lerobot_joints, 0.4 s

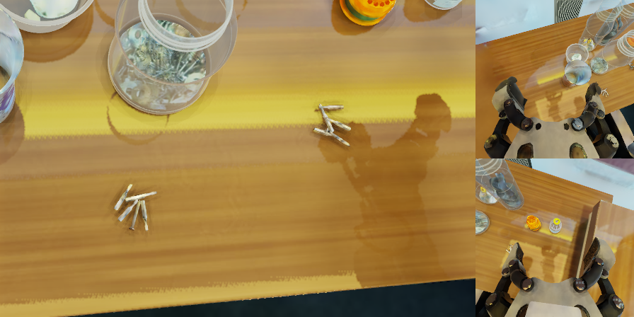R joints -95 -54 91 -126 -60 0 56, 435 -262 175, 76 20 -62, 33 -94 10, 120. L joints 109 -80 -121 -134 51 -29 -61, 358 335 218, 79 -24 -57, -27 -96 2, 120. Camera 138 193 847, 21 -23 -95, -5 -97 22
{"right_j1.pos": -95.0, "right_j2.pos": -53.6, "right_j3.pos": 91.0, "right_j4.pos": -126.0, "right_j5.pos": -60.2, "right_j6.pos": -0.3, "right_j7.pos": 55.7, "right_grip.pos": 100, "left_j1.pos": 109.0, "left_j2.pos": -80.5, "left_j3.pos": -121.3, "left_j4.pos": -133.9, "left_j5.pos": 50.9, "left_j6.pos": -28.7, "left_j7.pos": -60.7, "left_grip.pos": 100}

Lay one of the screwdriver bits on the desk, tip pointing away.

{"right_j1.pos": -100.7, "right_j2.pos": -34.5, "right_j3.pos": 92.7, "right_j4.pos": -124.9, "right_j5.pos": -48.7, "right_j6.pos": -1.2, "right_j7.pos": 51.2, "right_grip.pos": 100, "left_j1.pos": 109.0, "left_j2.pos": -80.5, "left_j3.pos": -121.3, "left_j4.pos": -133.9, "left_j5.pos": 50.9, "left_j6.pos": -28.7, "left_j7.pos": -60.7, "left_grip.pos": 100}
